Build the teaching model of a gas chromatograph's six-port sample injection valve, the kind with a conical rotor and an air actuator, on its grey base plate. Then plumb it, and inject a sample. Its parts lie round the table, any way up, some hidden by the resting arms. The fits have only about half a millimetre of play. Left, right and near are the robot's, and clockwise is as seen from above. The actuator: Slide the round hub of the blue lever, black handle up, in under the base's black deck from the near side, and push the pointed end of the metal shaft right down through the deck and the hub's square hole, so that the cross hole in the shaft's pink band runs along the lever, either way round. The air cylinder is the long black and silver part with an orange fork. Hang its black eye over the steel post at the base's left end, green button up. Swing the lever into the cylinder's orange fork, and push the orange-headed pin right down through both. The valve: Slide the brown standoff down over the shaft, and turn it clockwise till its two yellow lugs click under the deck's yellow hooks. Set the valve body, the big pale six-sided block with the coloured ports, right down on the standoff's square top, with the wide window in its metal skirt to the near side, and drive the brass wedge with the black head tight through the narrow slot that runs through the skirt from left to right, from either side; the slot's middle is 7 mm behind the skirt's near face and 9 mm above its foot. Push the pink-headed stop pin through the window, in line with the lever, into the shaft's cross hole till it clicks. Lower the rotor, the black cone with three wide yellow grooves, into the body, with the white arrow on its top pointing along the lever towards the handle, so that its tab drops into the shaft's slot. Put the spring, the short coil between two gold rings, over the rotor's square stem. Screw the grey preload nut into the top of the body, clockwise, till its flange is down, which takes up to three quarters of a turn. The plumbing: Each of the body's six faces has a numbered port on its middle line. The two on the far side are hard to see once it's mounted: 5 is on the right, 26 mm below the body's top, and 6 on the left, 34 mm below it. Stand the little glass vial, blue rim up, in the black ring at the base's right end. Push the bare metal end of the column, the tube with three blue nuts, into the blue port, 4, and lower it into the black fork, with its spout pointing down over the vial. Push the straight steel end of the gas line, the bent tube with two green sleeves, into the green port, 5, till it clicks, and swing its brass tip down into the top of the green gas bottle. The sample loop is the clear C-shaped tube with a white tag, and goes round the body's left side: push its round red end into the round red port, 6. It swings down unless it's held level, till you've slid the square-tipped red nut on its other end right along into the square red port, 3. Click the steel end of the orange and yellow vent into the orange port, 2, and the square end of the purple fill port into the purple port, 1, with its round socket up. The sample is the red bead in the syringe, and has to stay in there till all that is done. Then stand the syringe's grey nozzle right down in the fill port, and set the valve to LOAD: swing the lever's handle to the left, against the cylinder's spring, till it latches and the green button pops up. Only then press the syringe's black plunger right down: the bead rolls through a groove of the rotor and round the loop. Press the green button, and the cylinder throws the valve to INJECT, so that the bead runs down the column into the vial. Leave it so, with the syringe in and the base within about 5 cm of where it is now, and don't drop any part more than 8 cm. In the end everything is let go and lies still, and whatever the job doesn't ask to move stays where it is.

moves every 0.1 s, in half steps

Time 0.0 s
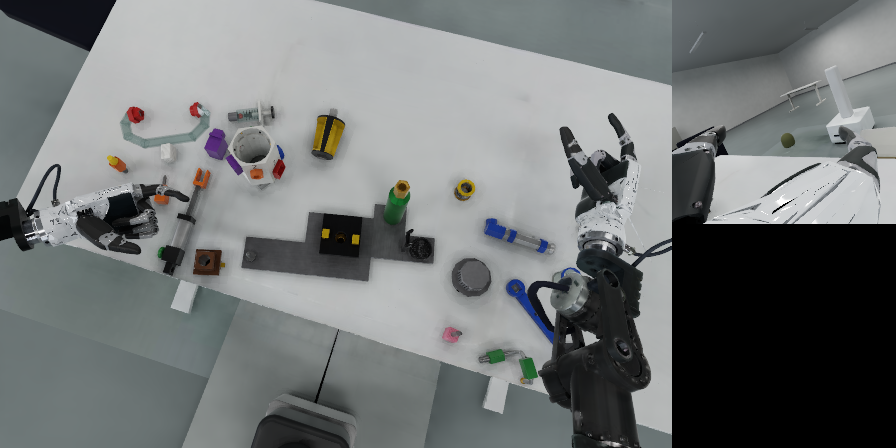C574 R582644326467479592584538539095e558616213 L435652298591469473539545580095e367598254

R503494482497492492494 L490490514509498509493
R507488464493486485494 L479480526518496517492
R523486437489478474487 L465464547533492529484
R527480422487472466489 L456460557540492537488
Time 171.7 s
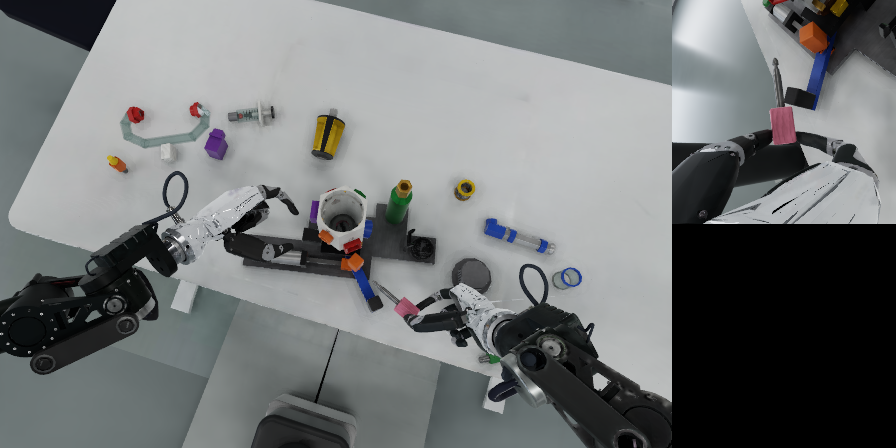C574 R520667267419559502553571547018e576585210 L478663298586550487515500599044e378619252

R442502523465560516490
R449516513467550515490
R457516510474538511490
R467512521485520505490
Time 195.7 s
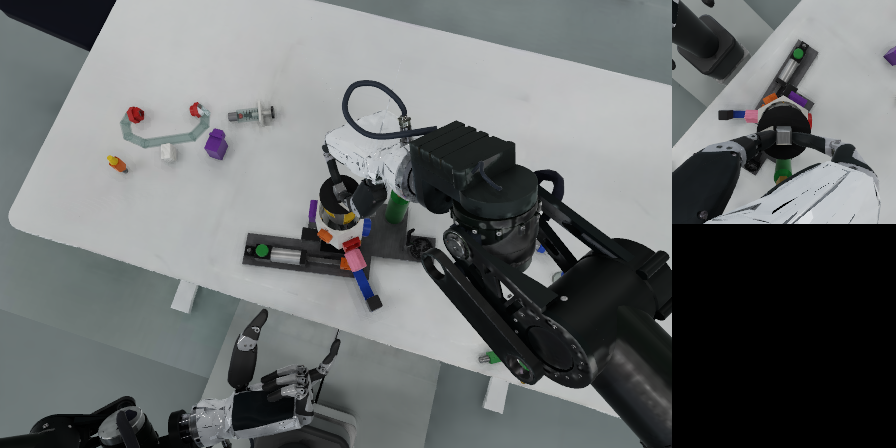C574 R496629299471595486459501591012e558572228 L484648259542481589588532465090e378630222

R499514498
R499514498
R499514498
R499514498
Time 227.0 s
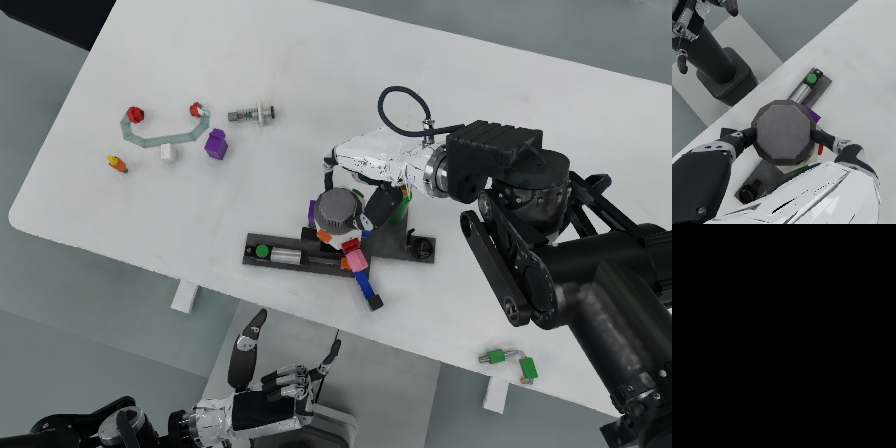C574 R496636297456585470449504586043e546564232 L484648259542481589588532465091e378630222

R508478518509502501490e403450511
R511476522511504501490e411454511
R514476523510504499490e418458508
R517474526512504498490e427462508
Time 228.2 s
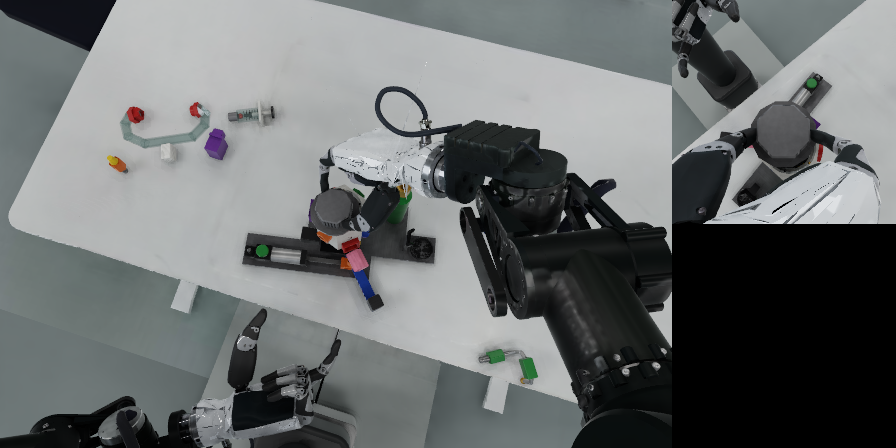C574 R495635297455584470448503586043e537559234 L484648259542481589588532465091e378630222

R518480523509506497490
R517488513506504498490
R512492511
R506494506
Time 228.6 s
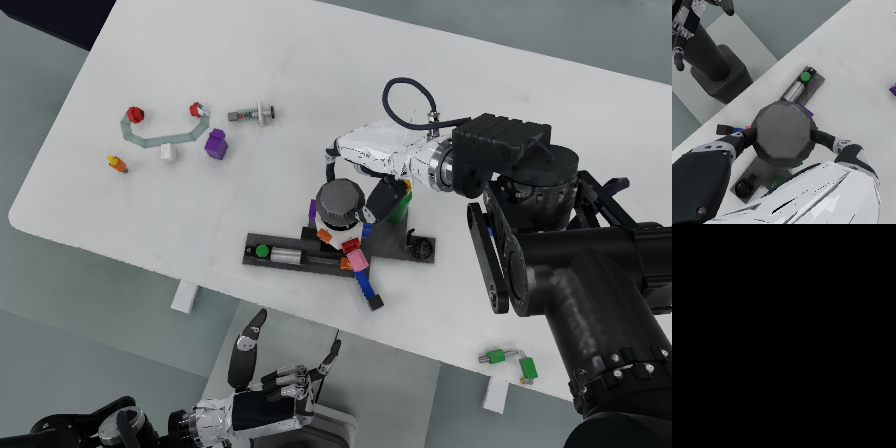C574 R497633299456586473450501586043e535558234 L484648259542481589588532465091e378630222

R503498503
hold
hold
hold
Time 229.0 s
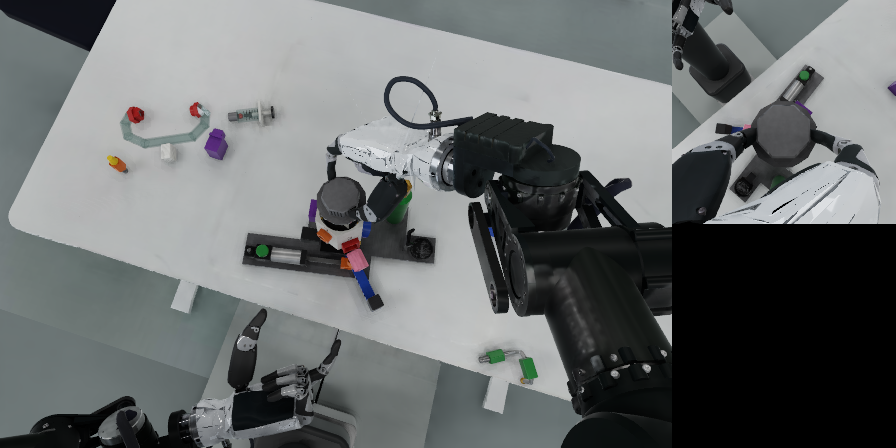C574 R497633299456586474450500587043e535557234 L484648259542481589588532465091e378630222

hold
R500506500497502505490
R500512500495502510490
R502516499492504509490
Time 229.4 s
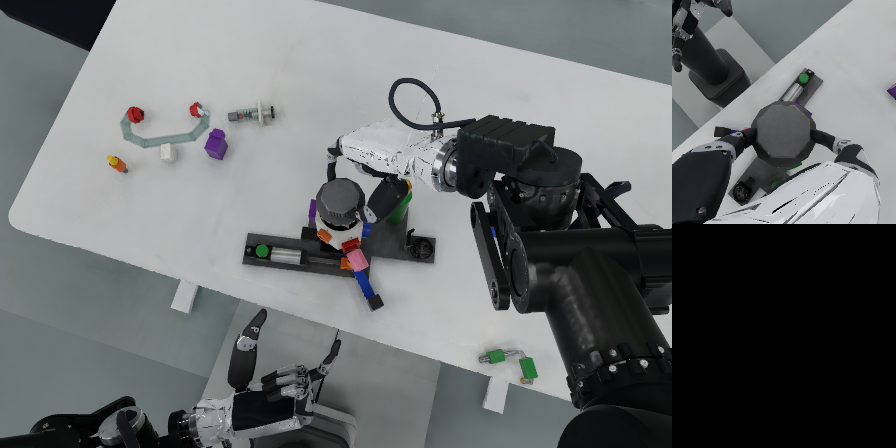C574 R497634299452584472451500587043e536560234 L484648259542481589588532465092e378630222

R502512499496502506490e530522501
R503508501e533518498
R508504504
R505504503
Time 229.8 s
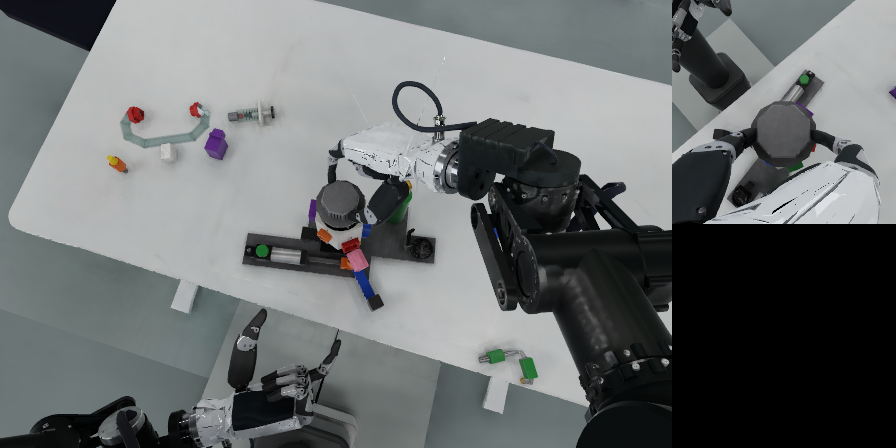C574 R497636299451583472451501587043e540562234 L484648259542481589588532465092e378630222

hold
hold
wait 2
R502504499499502503490
R502508499
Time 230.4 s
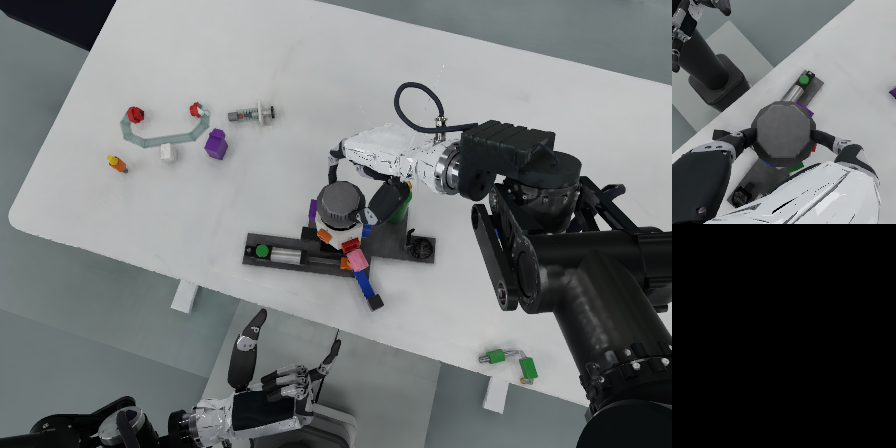C574 R497636299450582472451501587043e540563234 L484648259542481589588532465092e378630222

R500506500
Re511502496
Re511500496
hold
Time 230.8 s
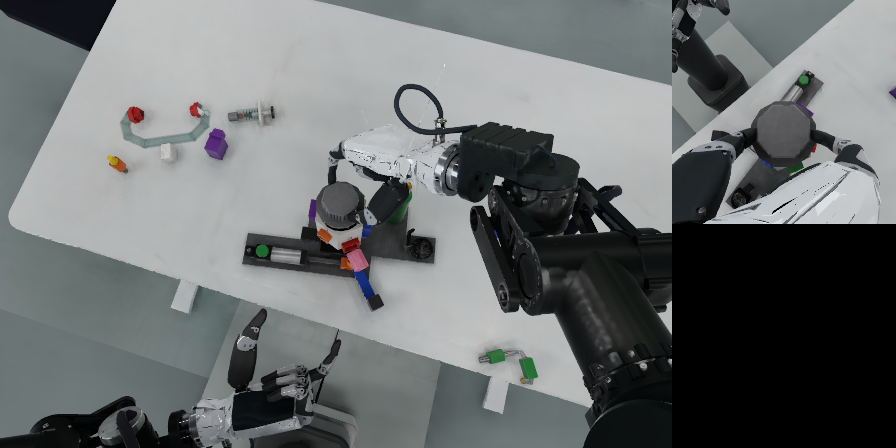C574 R497637299450582472451500587043e541564234 L484648259542481589588532465092e378630222

hold
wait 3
R501504497500502500490
R501508497
hold
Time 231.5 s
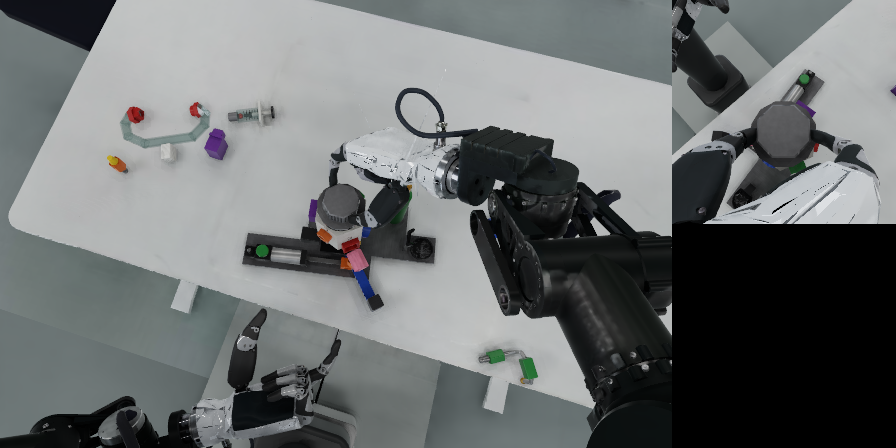C574 R497638299450582472452501588043e542564234 L484648259542481589588532465092e378630222

Re512506498
Re512506498
hold
hold
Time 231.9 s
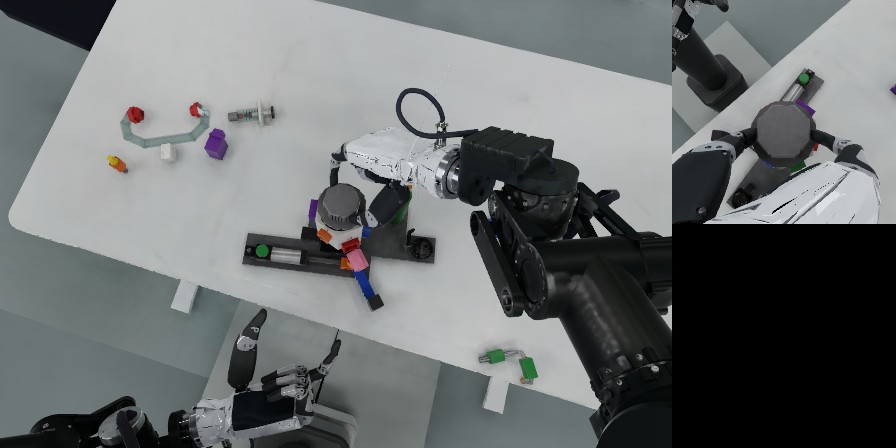C574 R498638299450582472452500588043e543565234 L484648259542481589588532465092e378630222

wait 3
R498502501
R498504501
R498506501
R499506503e518516498
R499506503e522520497
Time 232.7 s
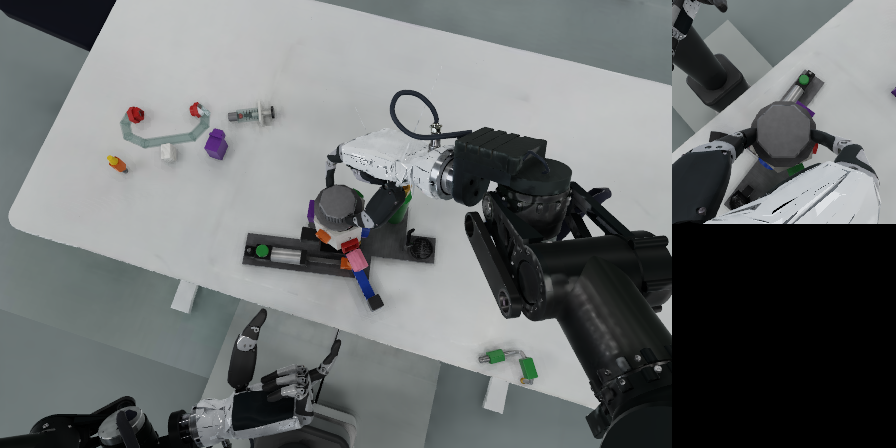C574 R496638299450582472451500587043e544566234 L484648259542481589588532465092e378630222

R507508502
R500500500
R500500500
R502498499
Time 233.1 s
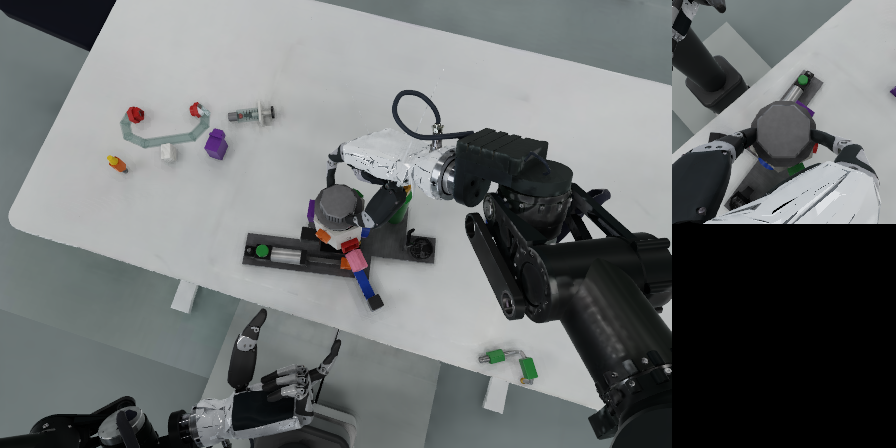C574 R497639299449581472452500588043e546567233 L484648259542481589588532465092e378630222

hold
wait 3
R501492502
R500486500
R501482502502500499490
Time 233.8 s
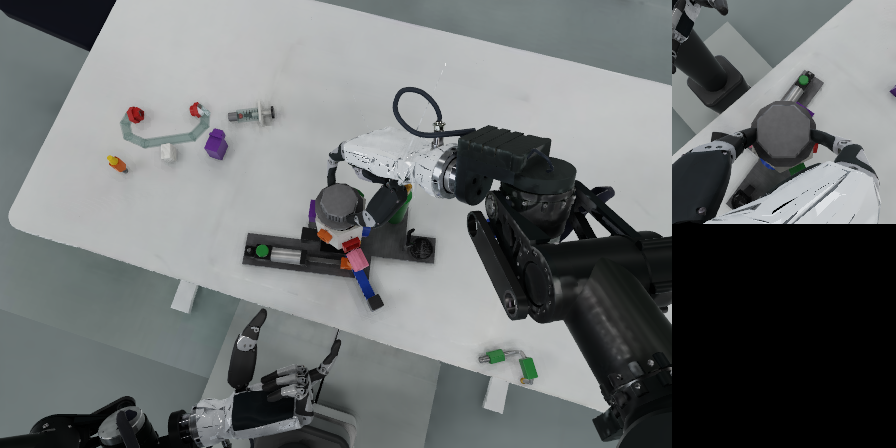C574 R497637299450582472452501588043e546566233 L484648259542481589588532465092e378630222

R501482502504498499490e515496493
R501490502e517504494
R503502501
R502506499
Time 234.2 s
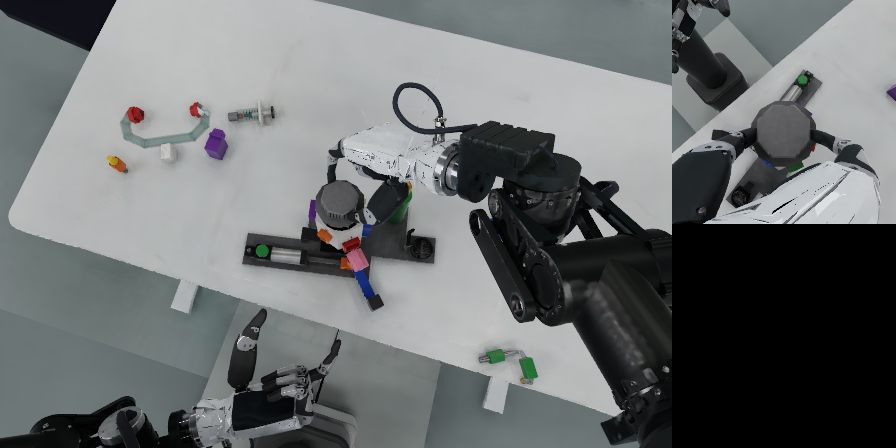C574 R497635299451583473451500587043e548566232 L484648259542481589588532465092e378630222

hold
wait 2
R498506501
R500510500
R500508500
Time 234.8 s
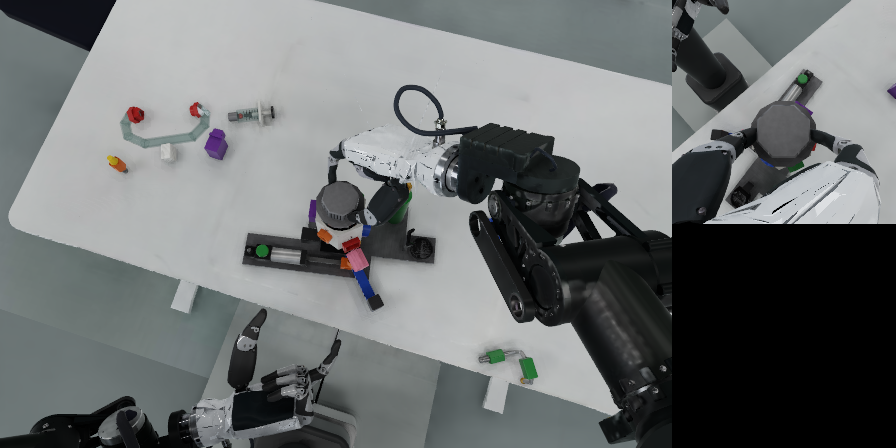C574 R497636299450582473452499588043e548567232 L484648259542481589588532465092e378630222

hold
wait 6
R500504500
R500510500
R500510500
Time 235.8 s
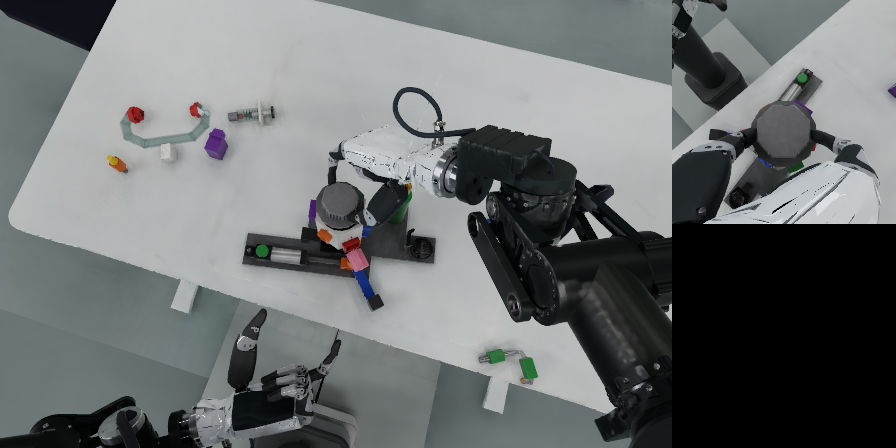C574 R497637300450582473451499587043e548567233 L484648259542481589588532465092e378630222

R500508500
R500504500
R500506500e512514498
R500506500e514516497
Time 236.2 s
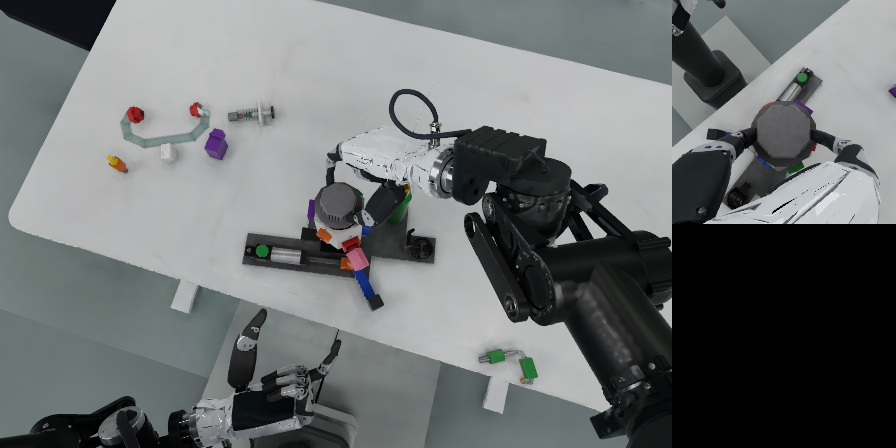C574 R497638300451583473451499587043e549569233 L484648259542481589588532465092e378630222

R504508499
R500500500500500500490
hold
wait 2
R500494500
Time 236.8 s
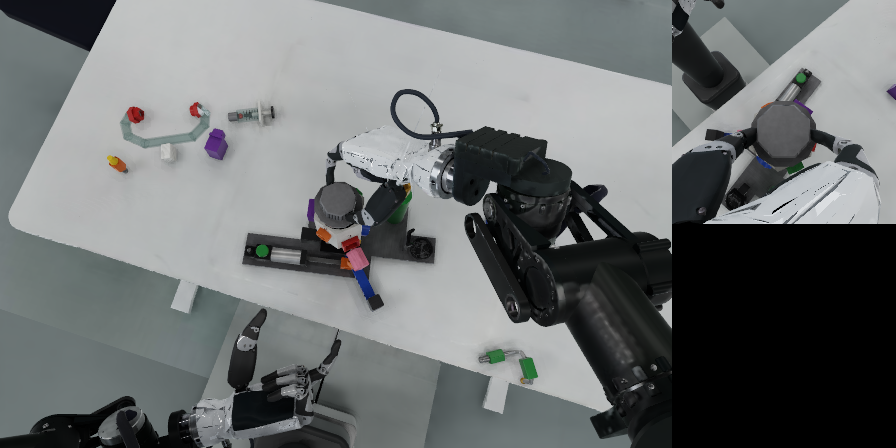C574 R497638300450582473451499587043e549570233 L484648259542481589588532465092e378630222

R500486500
R498482501497500497490
R496480501494498496490
R495486504
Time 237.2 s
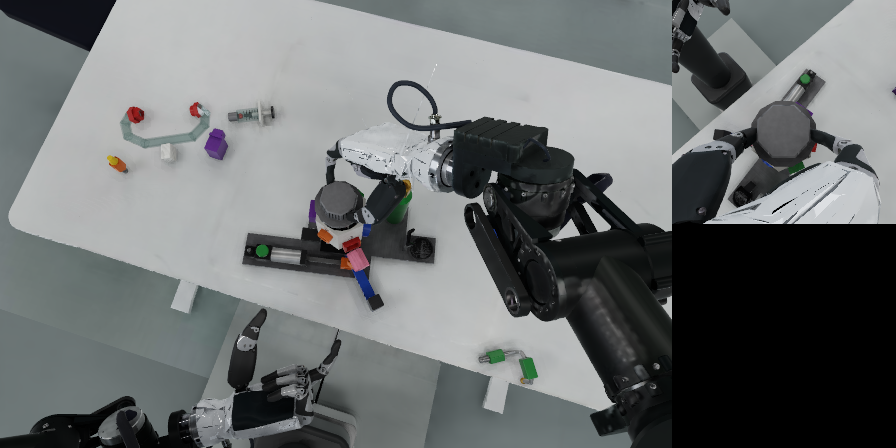C574 R497636300452583471451502587043e548568233 L484648259542481589588532465092e378630222

R497496503
Re508510497
Re509508497
hold
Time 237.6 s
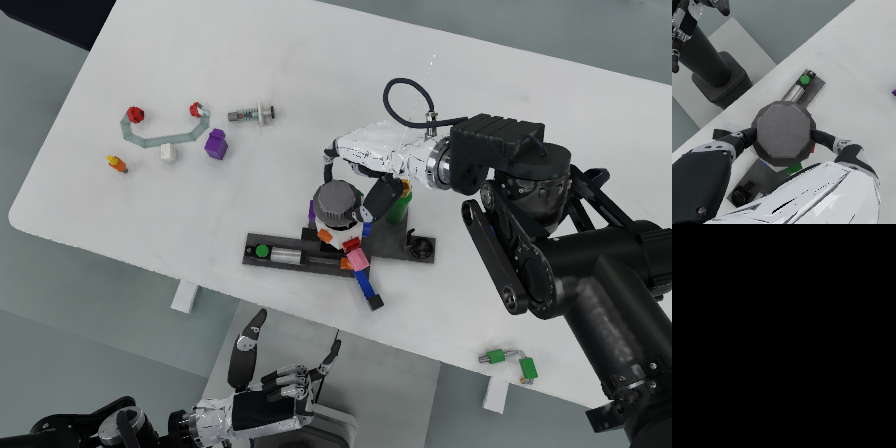C574 R496636300453583470450502586043e548569233 L484648259542481589588532465092e378630222

hold
hold
hold
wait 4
R503502497
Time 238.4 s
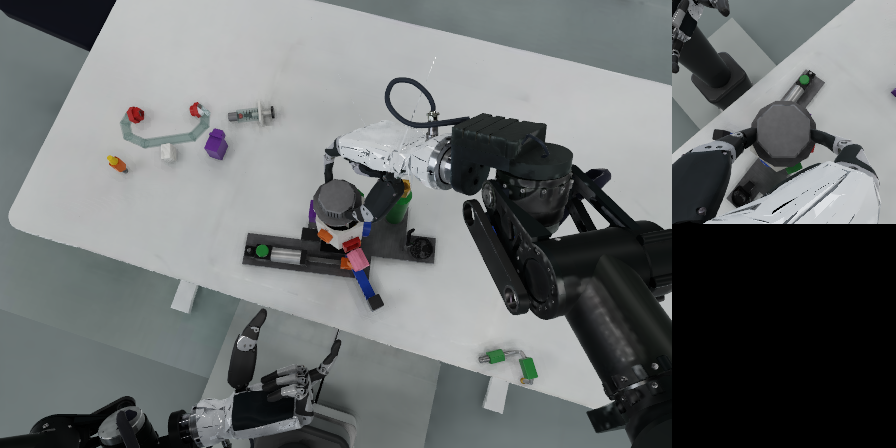C574 R496636300452583470450502587043e549570233 L484648259542481589588532465092e378630222

R509502495501500502490
R507504496
R504508499
R500506500
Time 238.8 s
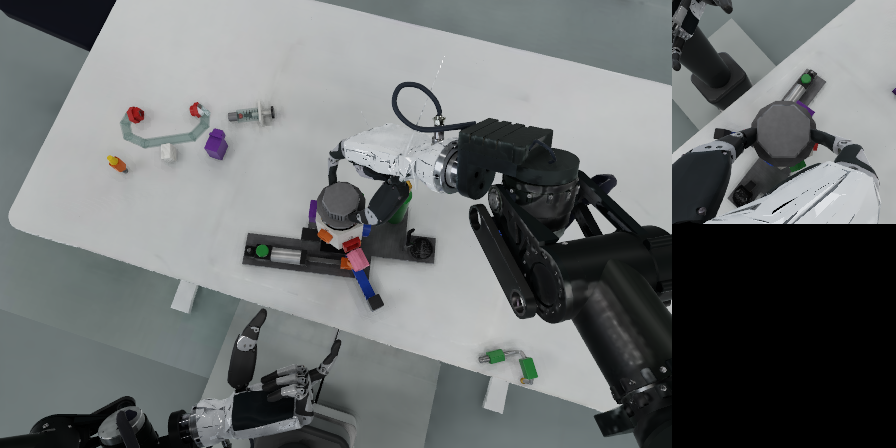C574 R498637299452582471450502587043e550570232 L484648259542481589588532465092e378630222

hold
Re506506498
Re506506498
hold
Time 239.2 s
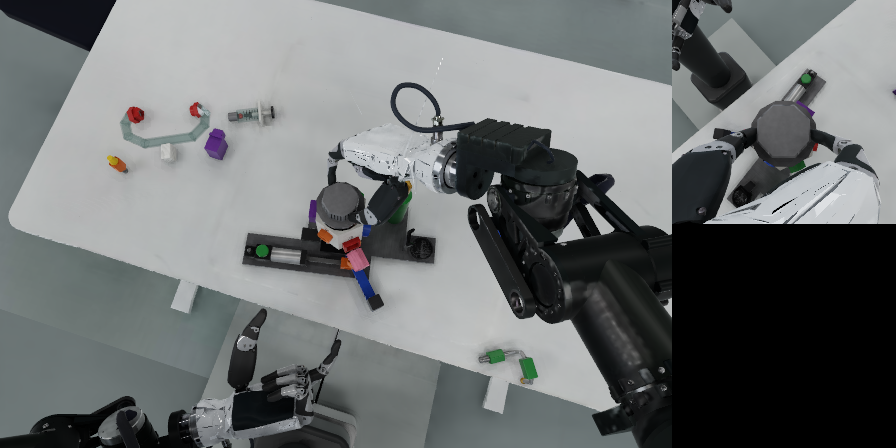C574 R497637299452582470450502587043e550571232 L484648259542481589588532465092e378630222

hold
hold
hold
hold
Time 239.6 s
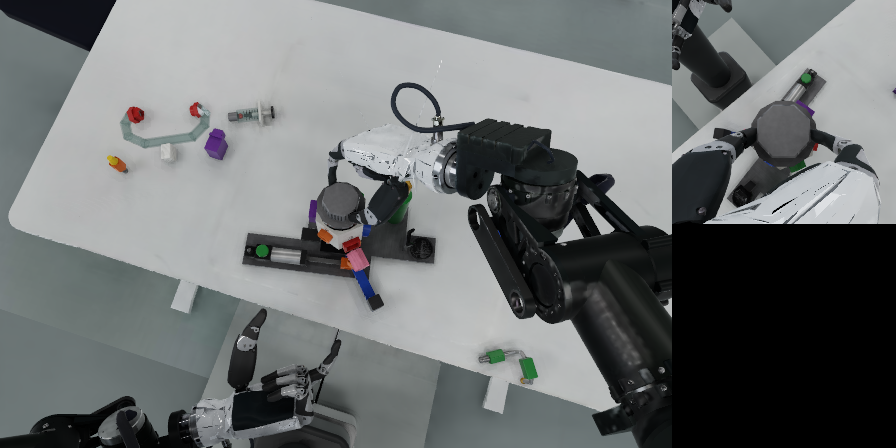C574 R497637299452583471450502587043e550571232 L484648259542481589588532465092e378630222

hold
hold
hold
R499506498
R499510498
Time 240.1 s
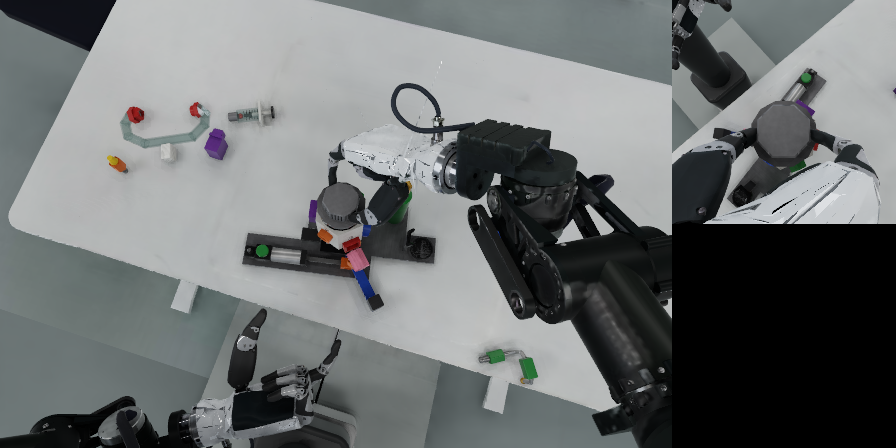C574 R497637299452583471450502587043e550571232 L484648259542481589588532465092e378630222

R500510500
R500508500
R497506499
R497506499
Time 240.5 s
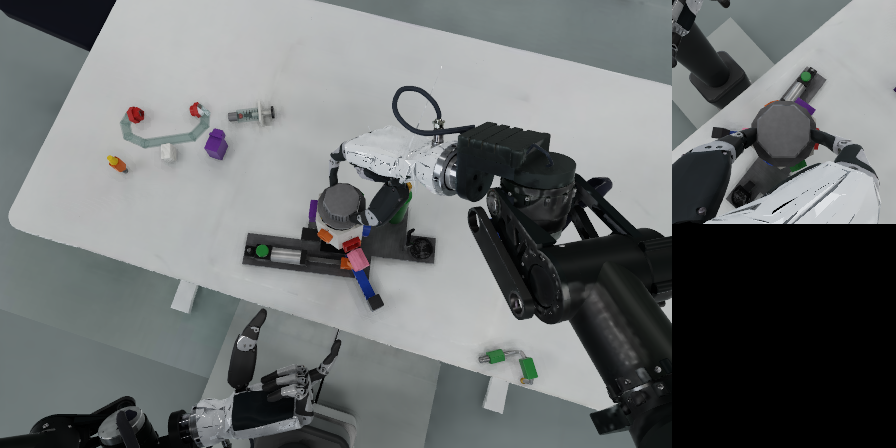C574 R498638300451583471450501587043e551572232 L484648259542481589588532465092e378630222

R497508499e508514497
R500500500
R500500500
hold
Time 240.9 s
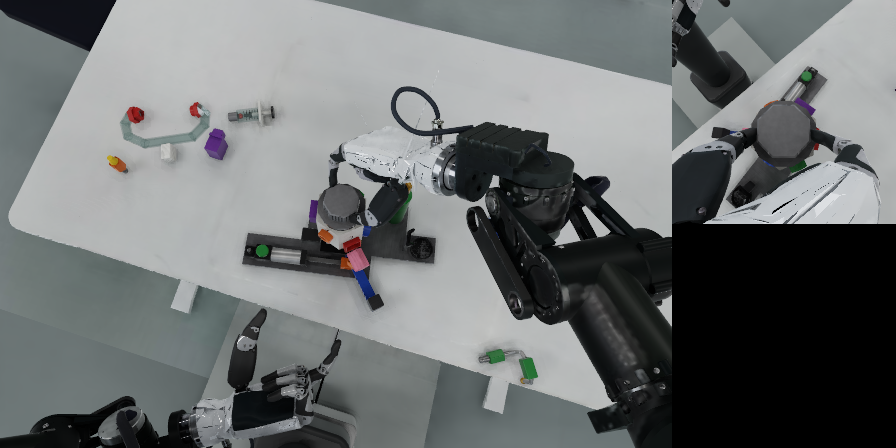C574 R498639299452583471450502587043e551573232 L484648259542481589588532465092e378630222

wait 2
R498492501502498499490
R498484501
R498480501
R500480500503500501490
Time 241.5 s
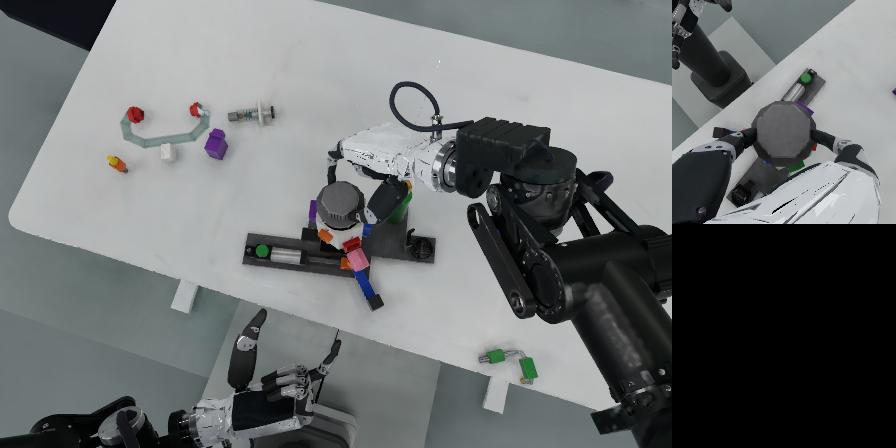C574 R497636299452583471449501586043e551572232 L484648259542481589588532465092e378630222

R500490500
R500498500
hold
hold
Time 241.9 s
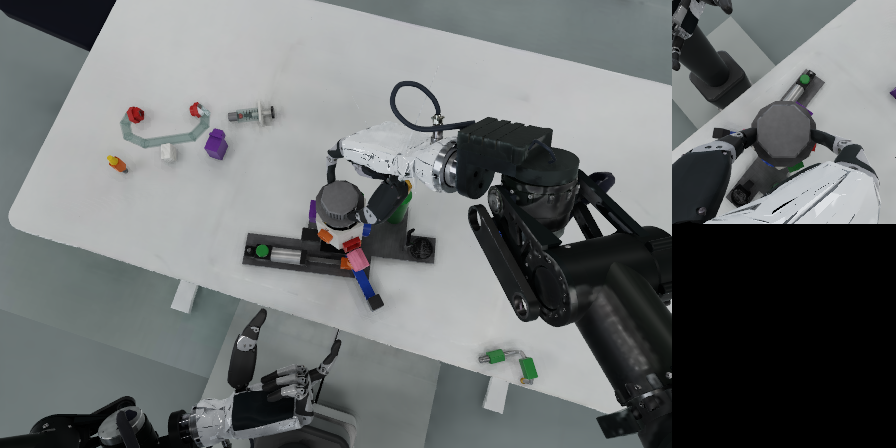C574 R497636299452583471450500586043e552572232 L484648259542481589588532465092e378630222

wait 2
R503504501
R504508501
R503508501
R500506500
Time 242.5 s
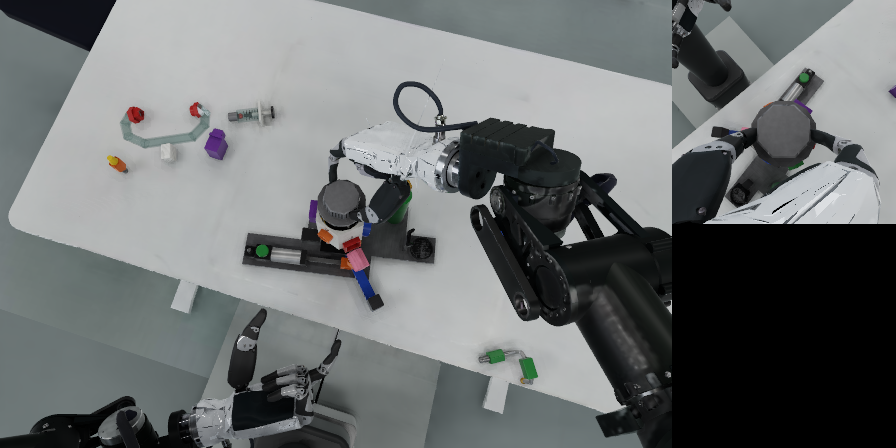C574 R498636300451583472450500586043e552572232 L484648259542481589588532465092e378630222

hold
hold
hold
hold
hold
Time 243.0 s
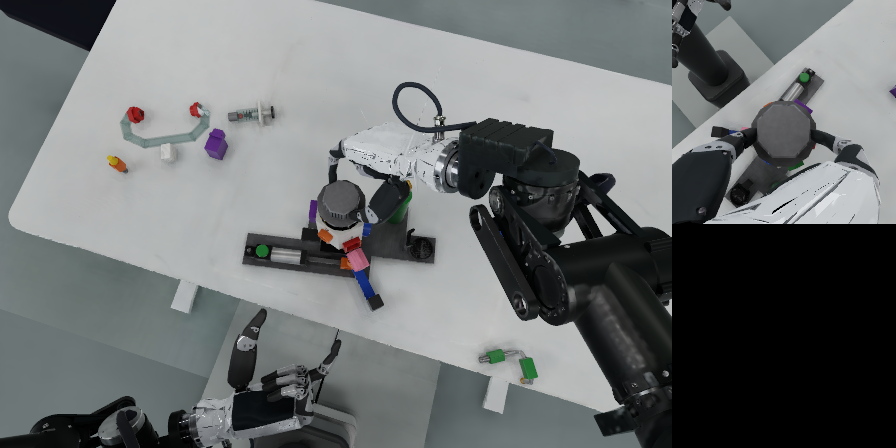C574 R498637300452583472450500586043e552572232 L484648259542481589588532465092e378630222

hold
hold
R499504498
R499506498
R499506498
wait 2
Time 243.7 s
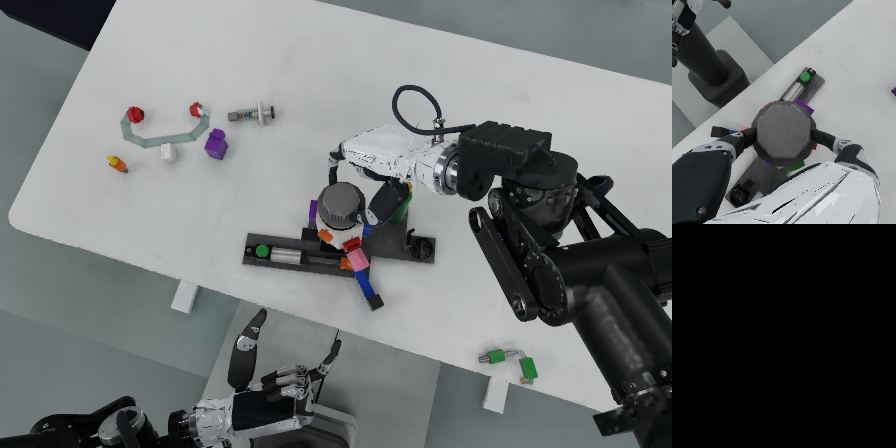C574 R498638300452583472450500586043e552573232 L484648259542481589588532465092e378630222

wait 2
R500502500
R500506500
R500506500
R500506500
R501504502
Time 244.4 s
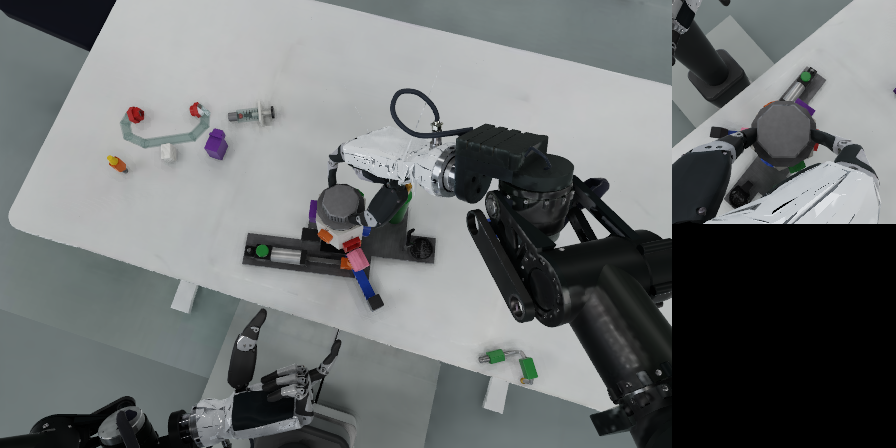C574 R497639299452583471449500586043e552573232 L484648259542481589588532465092e378630222

R503506501
R500504500
R500504500
R500506500e506514498
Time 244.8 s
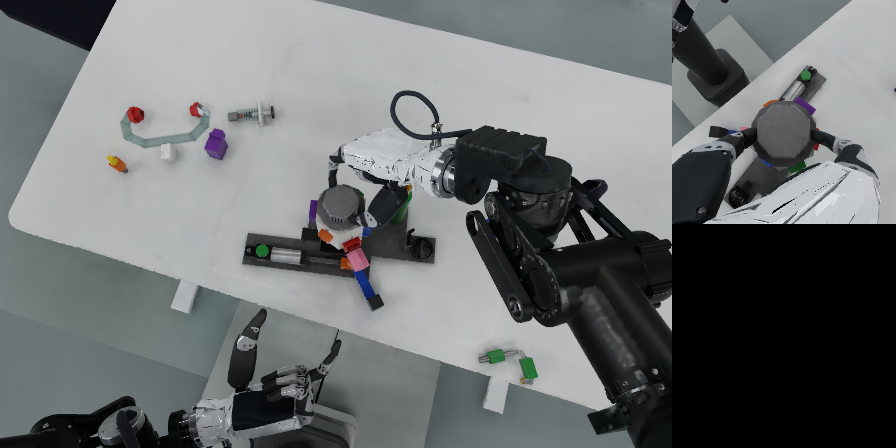C574 R497640299452583472449500586043e552574232 L484648259542481589588532465092e378630222

R500506500e508516497
R500500500500500500490
hold
R500498500
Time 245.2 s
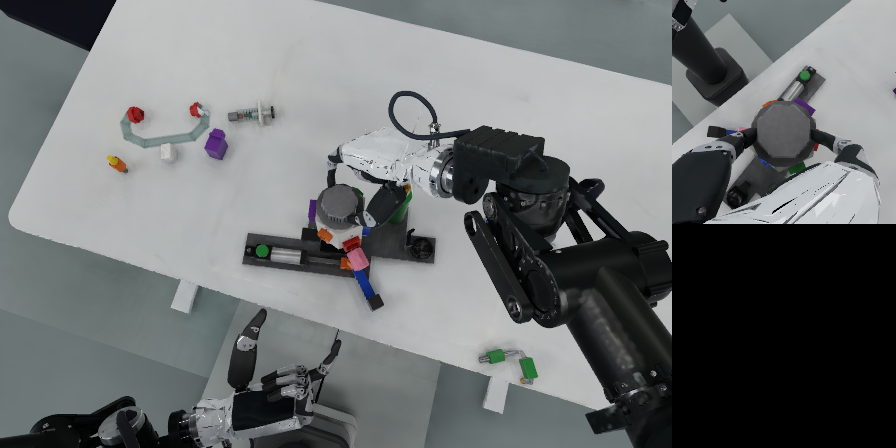C574 R497640300452583472449500586043e552576232 L484648259542481589588532465092e378630222

R502496499
hold
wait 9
R500500500501516502490
R501504497501532502490
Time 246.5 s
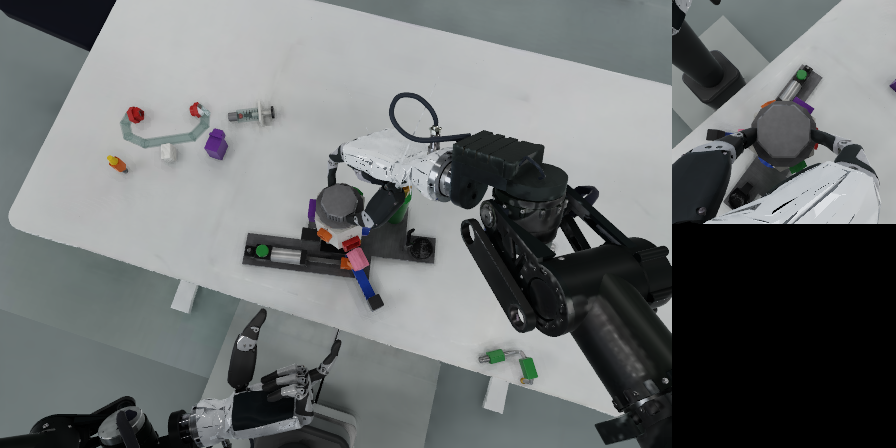C574 R497640300450583476456499590043e555575230 L484648259542481589588532465092e378630222

R504506494500536500490
R504506494500536500490
R503506495500538500490
R504504494497538499490
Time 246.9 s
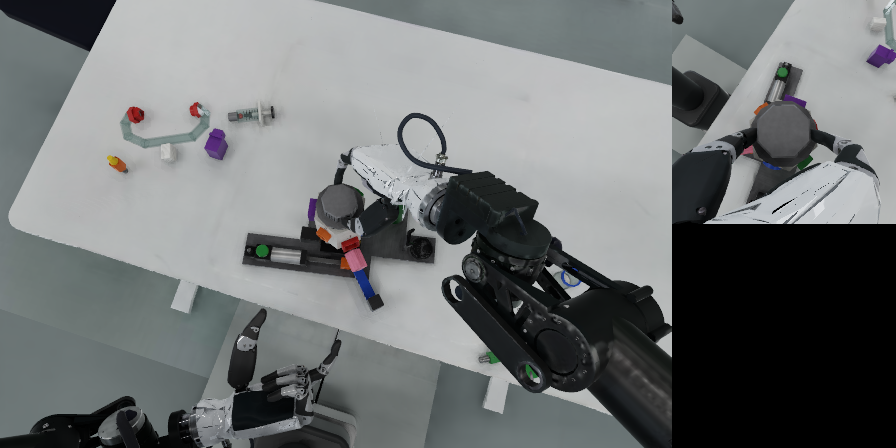C574 R497640299445583491483499599043e561573226 L484648259542481589588532465092e378630222

R503504495497536499490
R501504497500536500490
R501506496500536500490
R500506494497536499490
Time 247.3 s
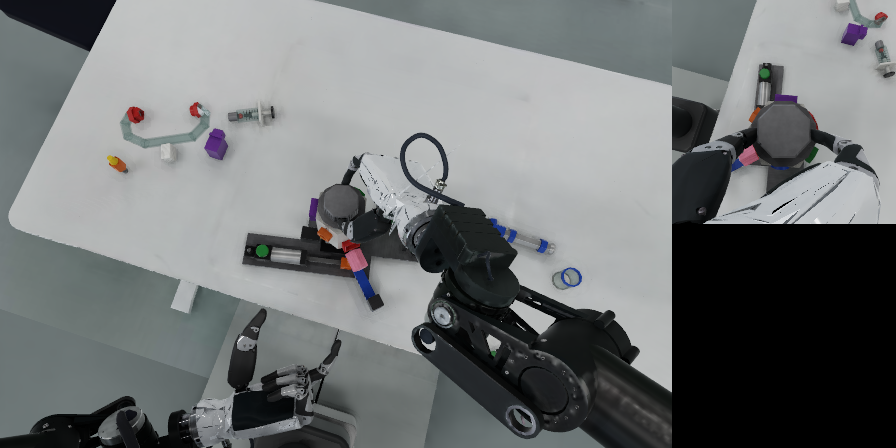C574 R498640299445583506510499599043e561572226 L484648259542481589588532465092e378630222

R498506494497536499490e473478515
R498506494500536500490e464472518
R499504496501524497490
R497506497499514498490
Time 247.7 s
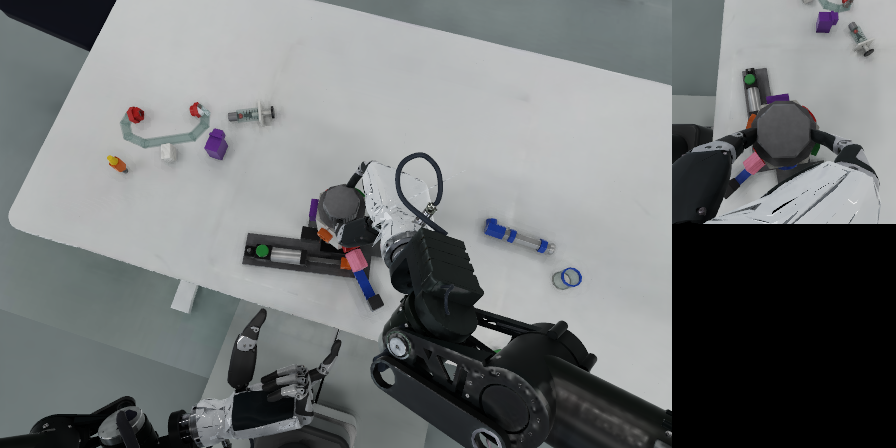C574 R498640299447583519532499595043e556568229 L484648259542481589588532465092e378630222

R499506496499512498490
R499508496497512499490e468474511
R499508496497512499490e464468512
R499504498499510496490
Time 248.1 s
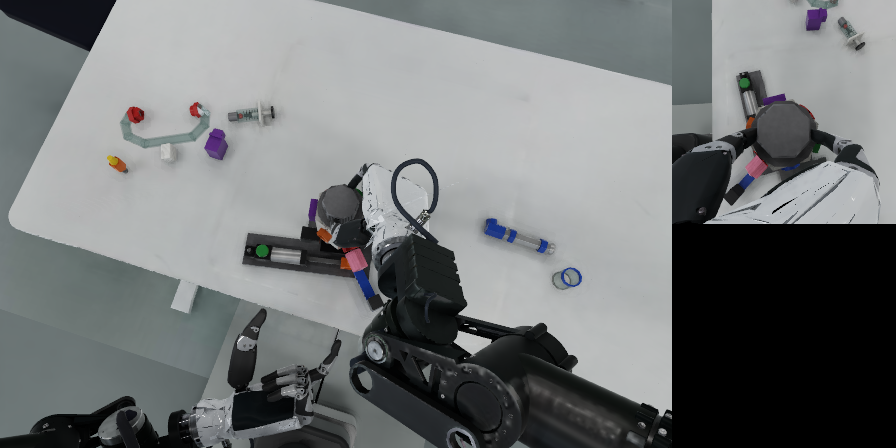C574 R497640299449583523540499591043e551564231 L484648259542481589588532465092e378630222

R501506496499514498490
R501506496499518498490
R499506496497512499490e463476508
R499506498e466474505
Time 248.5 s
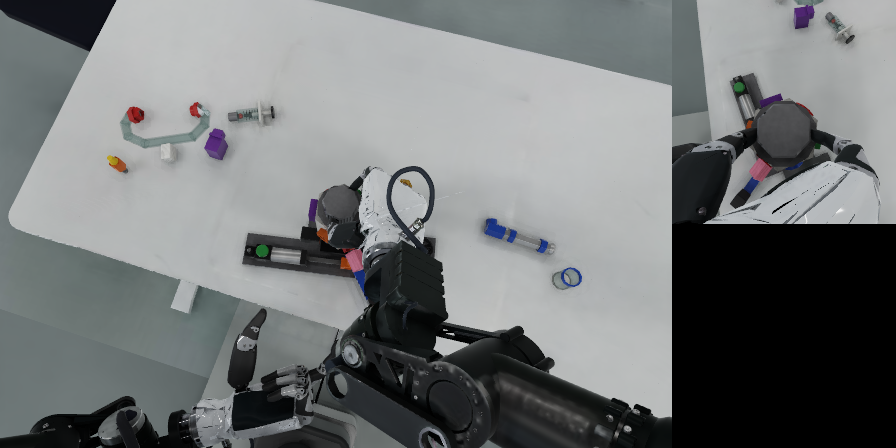C574 R497641299451583528549500587043e546562232 L484648259542481589588532465092e378630222

R501504497
R501506497
R501506497
R501508497
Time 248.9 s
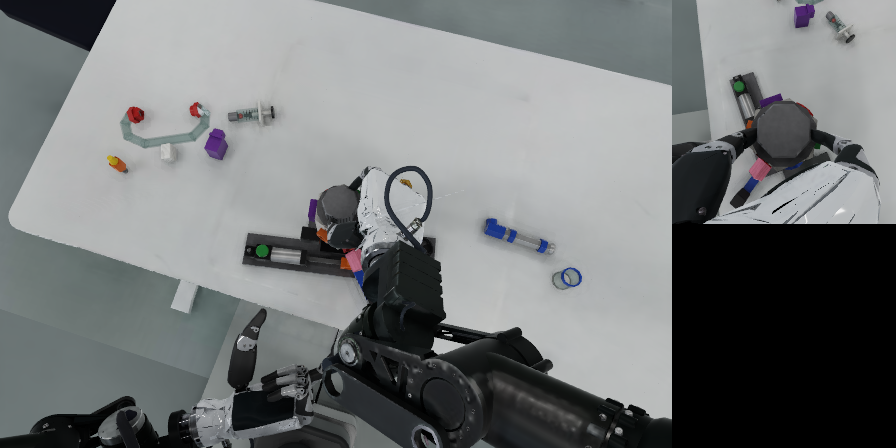C574 R497641299452583528549499587043e544560232 L484648259542481589588532465092e378630222

R500500500
hold
hold
hold
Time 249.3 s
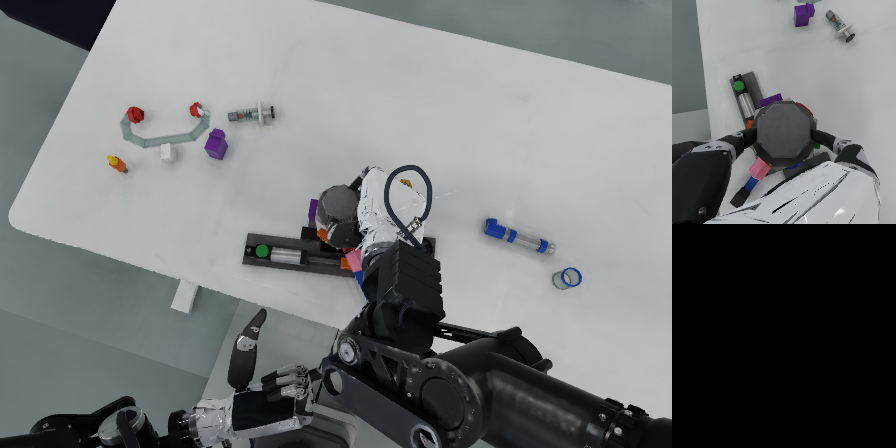C574 R497640299452583527549500587043e544560232 L484648259542481589588532465092e378630222

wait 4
R500502500501500502514
R500500500501500502514
R502500499500500500526
R502498499500500500520e483480499
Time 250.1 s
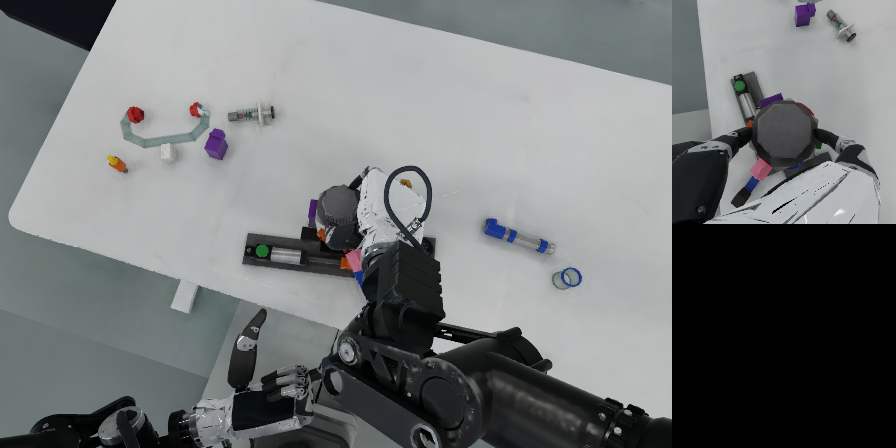C574 R498641298451583527549501587057e544560232 L484648259542481589588532465092e378630222

R501496502499476490511e485468492
R496490506499448477505
R501490508499438473500
R504490511499434471500
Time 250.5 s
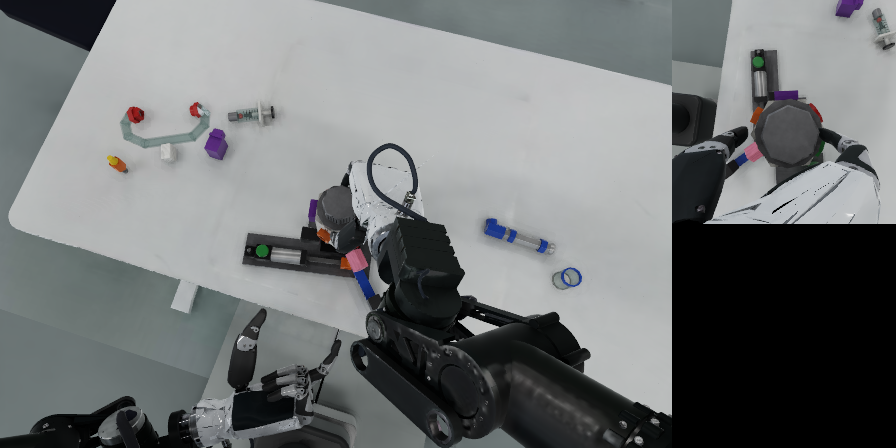C574 R497641298459591506513499599061e542554230 L484648259542481589588532465092e378630222

R503492509501432470500
R503492509504432469500
R499494504509432470500
R497494505513430470500
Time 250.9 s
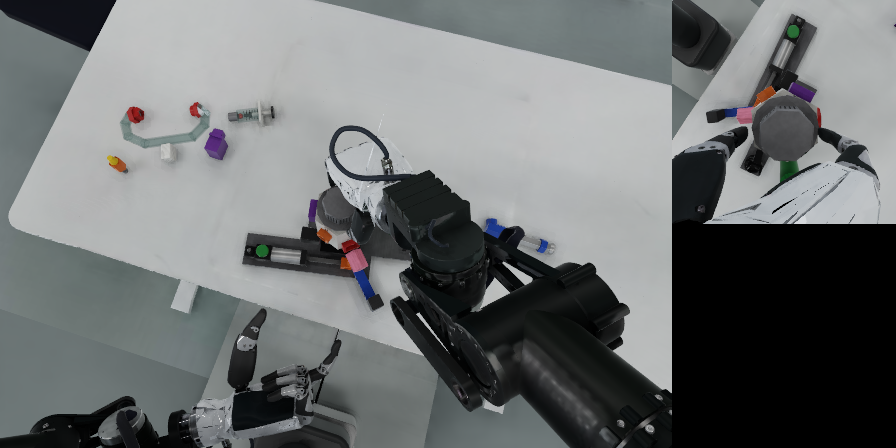C574 R497641299481598495462498592061e540553230 L484648259542481589588532465092e378630222

R497498503516430472500
R497498503519430475500
R496498501522430478500e504512505
R498498501525430479500e510516505
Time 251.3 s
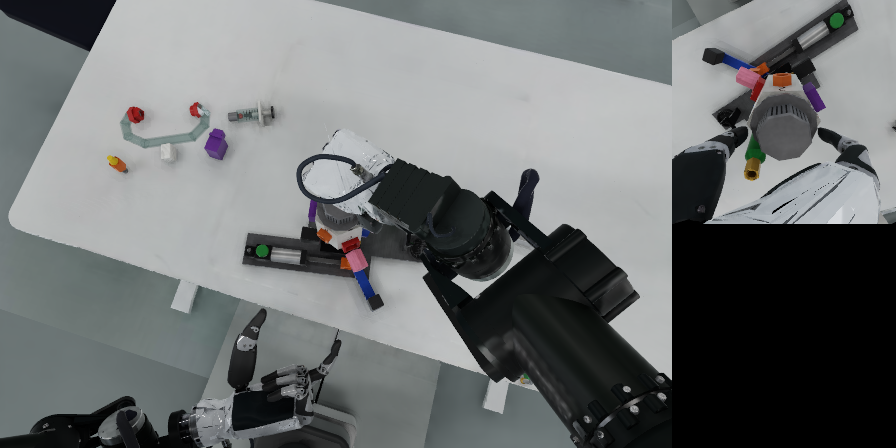C574 R496640299502600505420498559061e538554231 L484648259542481589588532465092e378630222

R499500498525432485500
R504500499528432489500
R503504497528432491500
R503504497529434492500
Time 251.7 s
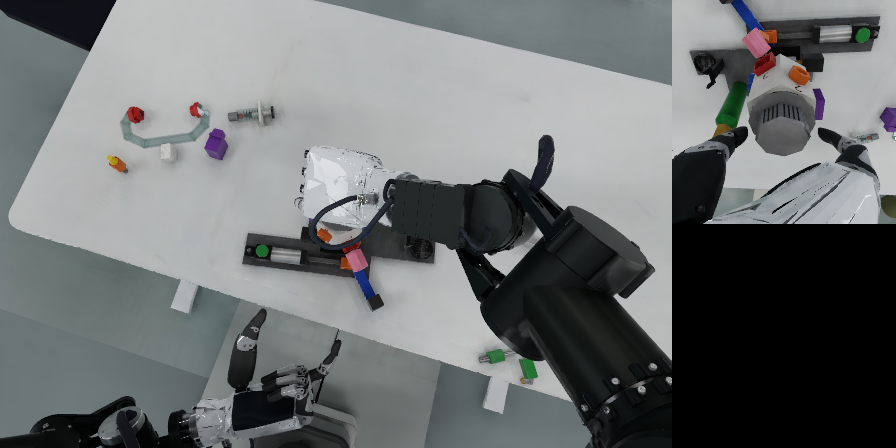C574 R496640299501596528401498512061e540558233 L484648259542481589588532465092e378630222

R503504497524446496500e527538506
R503504497518458498500e528540503
R504502501509480501491
R504502501500496500491
